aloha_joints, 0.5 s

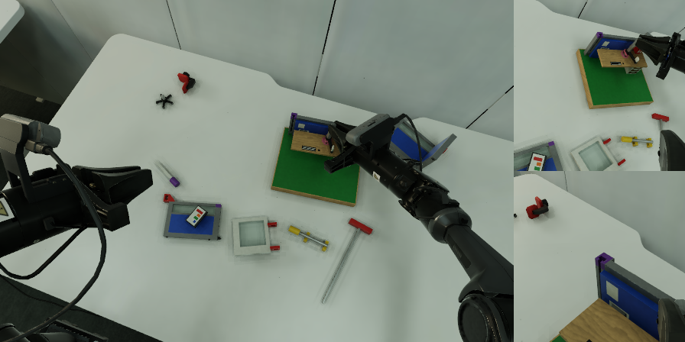R joints 11 136 -90 -65 -40 44, 554 -48 134, 59 74 -32, 78 -63 -1, 9. L joints -15 51 -49 -21 38 -8, 265 188 360, 72 -42 -56, -15 -87 46, 14. Camera 164 -1 733, 38 13 -92, 31 -95 0
[-0.254, 0.885, -0.854, -0.362, 0.667, -0.146, 0.14, 0.186, 2.379, -1.565, -1.137, -0.697, 0.766, 0.09]

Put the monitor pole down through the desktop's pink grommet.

[-0.254, 0.885, -0.854, -0.362, 0.667, -0.146, 0.14, 0.185, 2.402, -1.560, -1.110, -0.710, 0.728, 0.00]
